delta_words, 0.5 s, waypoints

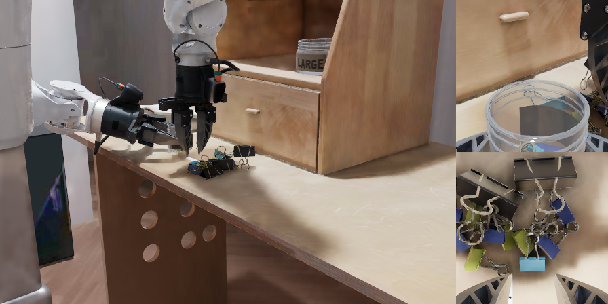R -71 291 962, 0 100 0, -77 0 -64, 28. L -103 288 1035, 96 26 -9, -9 0 -100, 50. Camera 323, 0 29 96, 100 1 0

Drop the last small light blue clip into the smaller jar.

R down 19 ccw 1 close 1 L right 0 tipaway 0 close 41
